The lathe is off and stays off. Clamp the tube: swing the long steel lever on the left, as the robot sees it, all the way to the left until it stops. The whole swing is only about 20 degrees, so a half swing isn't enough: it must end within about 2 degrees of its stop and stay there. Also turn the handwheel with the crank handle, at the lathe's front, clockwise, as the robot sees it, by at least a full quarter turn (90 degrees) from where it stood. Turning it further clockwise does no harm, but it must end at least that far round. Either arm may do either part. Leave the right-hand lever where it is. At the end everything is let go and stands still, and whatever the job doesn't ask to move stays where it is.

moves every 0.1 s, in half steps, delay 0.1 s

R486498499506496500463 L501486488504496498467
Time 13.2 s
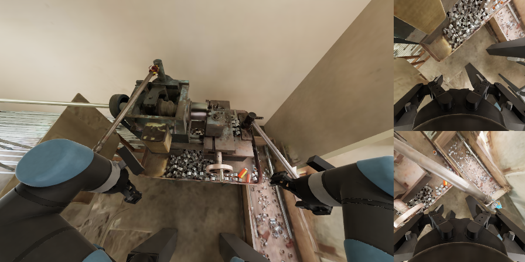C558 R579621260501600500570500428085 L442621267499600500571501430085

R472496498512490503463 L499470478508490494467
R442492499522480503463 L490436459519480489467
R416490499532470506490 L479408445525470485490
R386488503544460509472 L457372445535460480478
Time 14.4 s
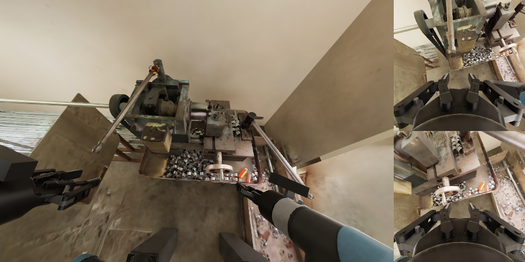C558 R542619266481587546591533475048 L429582270512590543595502469052

R405564557528474506500 L522492647508490494500
R429568552514486503500 L523506624504496498500
R447568547506492502500 L522512605
R464560536 L517512579
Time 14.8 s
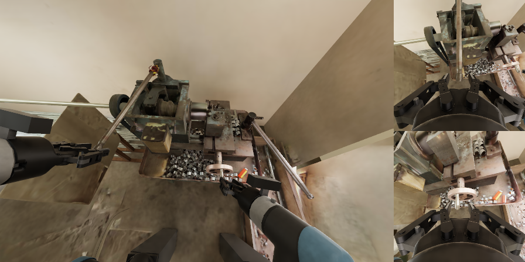C558 R529625274473579555593537493048 L431580289512587549597500475052

R476550529 L515512561
R485536517 L510510539
R491526510 L505506524
R496516504 L503504512
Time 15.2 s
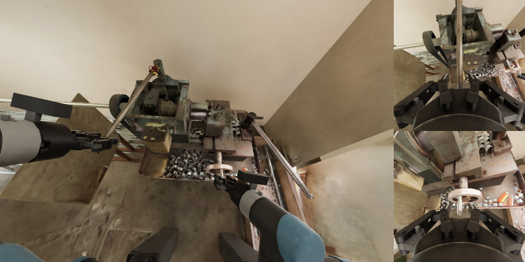C558 R527630277472578556593537494048 L432581295512586549597501475052

R498512500 L502504506
R498510498 L500502504
R500508498
R500508498
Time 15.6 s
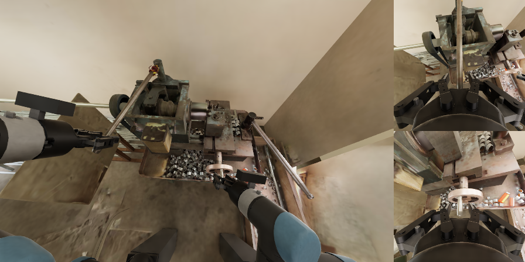C558 R527631278472578556593538494048 L433581296512587549597501475052

R500506498
hold
hold
hold
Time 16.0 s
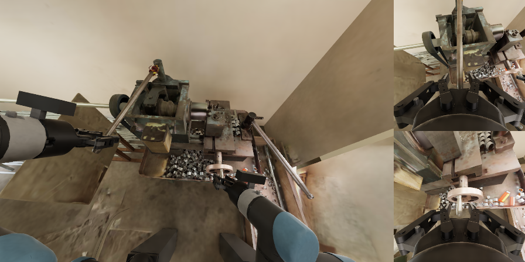C558 R526632277472579555592538494048 L433581297512587548597501475052

hold
hold
R500498500500500500472 L500500498500500500467
R498498500500500500472 L498500500500500500467
R500500500500500502472 L494500500500500500467
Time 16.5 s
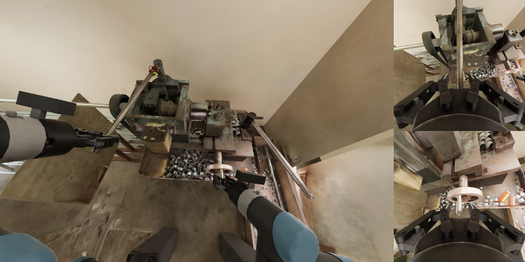C558 R526632277472579555592538494048 L433581297512587548597501475052

R502500500 L490500501500502500490
R512502501502500508481 L476500507500506500479
R520502499501500512495 L465500510500510500493
R530506498501500518500 L447500517500516500500
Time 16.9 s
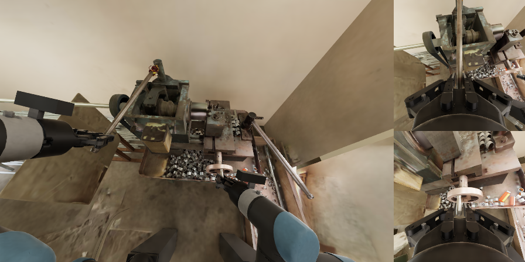C558 R527632277471578555592539494020 L431581297513587548597500474019

R538510496503500524500 L433500522500520500500
R542518496502500528500 L420500527500524500500
R544524495502500530500 L414500533500526500500
R542530494502500532500 L410500537500528500500
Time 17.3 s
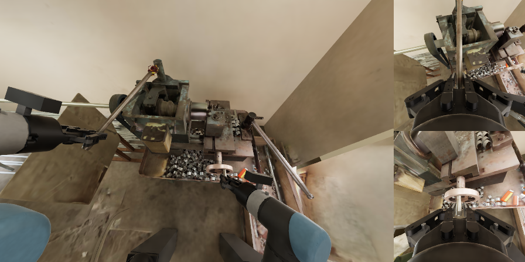C558 R531633277464575556588547494020 L424581299517587547594500466019

R540536496502500532500 L408500541500528500500
R536540496502502534500 L411500543500528500500
R532544496502502534500 L413500543500528500500
R524548497502502534500 L424500540500524500500
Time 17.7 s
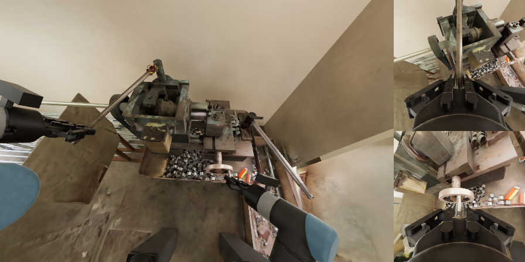C558 R535636277454569556581558495020 L414581303522587545590500456019

R520550497502500532500 L432500538500522500500
R512550499502500532500 L444502531500518500500
R506550498502500530500 L454502525500514500500
R500546498500500528500 L467502520500510500500
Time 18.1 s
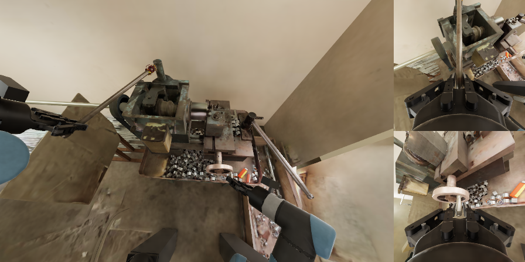C558 R538643277444560557571570496020 L405581308527587542584500446019

R498542498500500526500 L473502514500508500500
R496536500501500520500 L479502511
R494528500501500516500 L483502509
R496520500499500512500 L490502505
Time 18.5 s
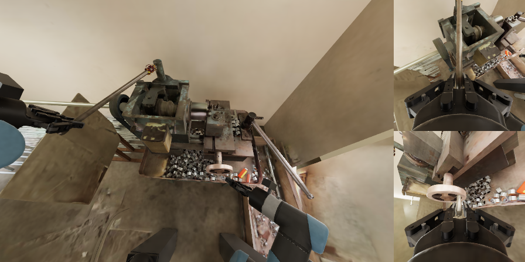C558 R538647277439555557564576496020 L402581310528587541583500444019

R498514500500500508500 L494502504
R498508500 L494502504
R500506500 L494502504
L494502504
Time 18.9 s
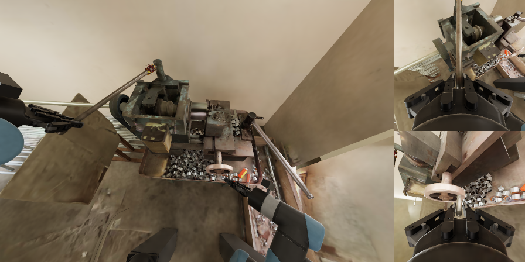C558 R537648277437552557561579496020 L402581310529587541582500443019

L494502504
L494502504
L494502504
L494502504
L494502504
R502500498500500498535 L494502504500500502536
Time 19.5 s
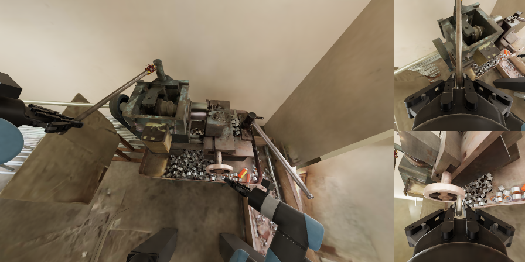C558 R537649277436552557561579496020 L402581310529587541582500443019

R502500498500500498535 L494500502500500502536
R506496494500500496535 L492494500500500502536
R511490489500500494535 L490486495500498502536
R517474475499500490527 L485466485500498500525
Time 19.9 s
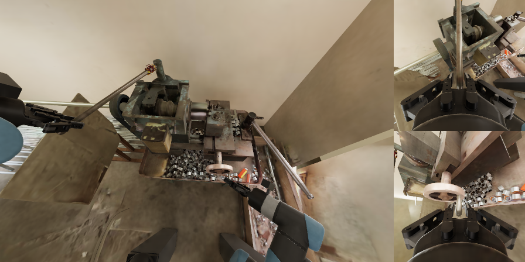C558 R538649276437552557561579496035 L402581310529587541582500443038

R522456463499500486513 L479448475500498500510
R517438451499500482500 L474428466
R509424442499500478500 L470414458
R499426446499500480500 L472418460
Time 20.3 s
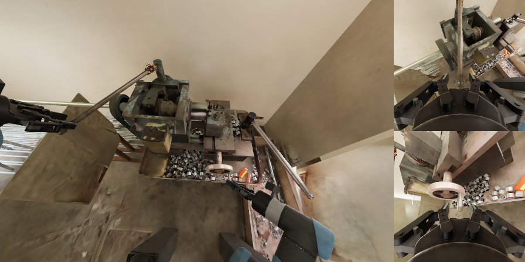C558 R540645273439555557565576495055 L400576308528587541582500443055

R491432453499500480500 L476426463
R492450467501500486500 L484448473
R493466480501500490500 L491466481
R495480488 L495480490
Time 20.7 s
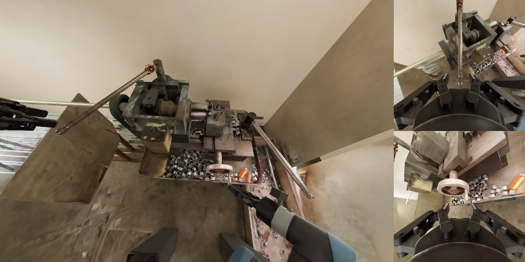C558 R539637267444560557570571495055 L397567304528587541583500444055

R496488494 L498490494
R498492496 L500496498
R498494498
R500496498
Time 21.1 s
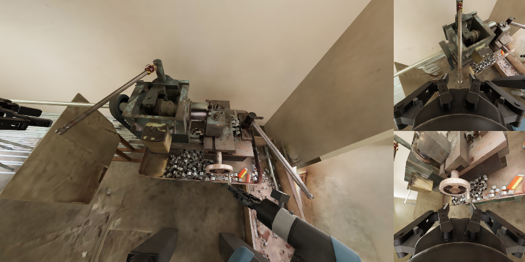C558 R539636266445561557572570495055 L396565303528587541583500444055

hold
hold
hold
hold
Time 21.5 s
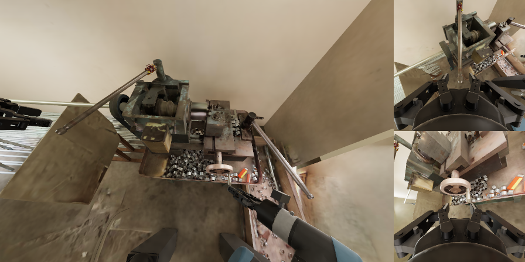C558 R539635266445561557572569495055 L396565303528587541583500444055

hold
hold
hold
hold
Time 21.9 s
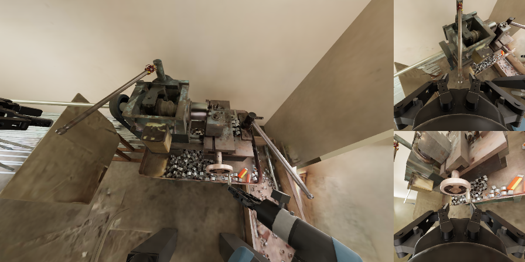C558 R539635266445561557572569495055 L396565303528587541583500444055

hold
hold
hold
hold
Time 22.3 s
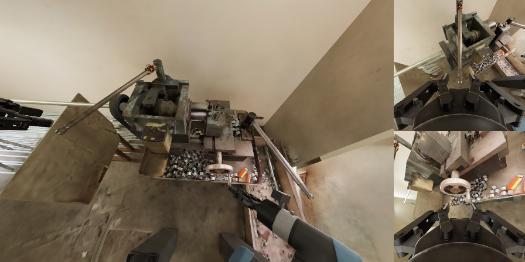C558 R539635266445561557572569495055 L396565303528587541583500444055

hold
hold
hold
hold
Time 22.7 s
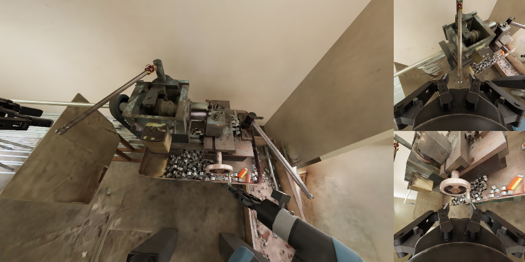C558 R539635266445561557572569495055 L396565303528587541583500444055

done
